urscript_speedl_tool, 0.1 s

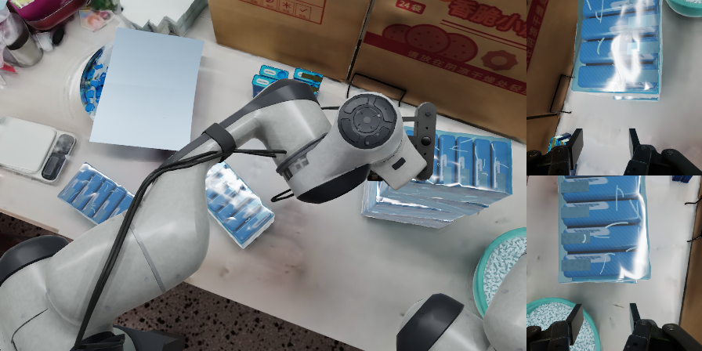R 530 825 266, -24 97 3, 15 1 99, 53. L 226 826 300, 29 93 23, -7 26 -96, 53. Camera 1237, 0 96 28, 100 0 0

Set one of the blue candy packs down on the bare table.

speedl(in_tool([0.000, 0.000, 0.000, 0.04, 0.01, -0.01]), a=5) # right
rq_move(101) # right
speedl(in_tool([0.007, -0.002, 0.004, 0.00, 0.00, 0.00]), a=5) # left
rq_move(101) # left
